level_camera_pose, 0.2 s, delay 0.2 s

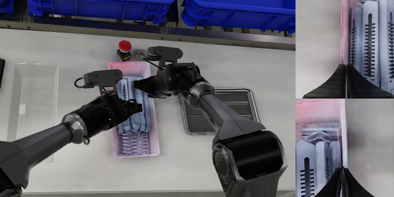R 153 807 440, -18 92 35, 98 15 10, 1. L 54 809 373, 9 90 43, 98 -16 11, 2. Camera 875, 16 88 45, 98 -18 0
R538702360482592535598515510001 L514702343509590543598484511002

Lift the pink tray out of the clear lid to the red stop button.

R536707360479591535598519508000 L511705343505590543599489511000
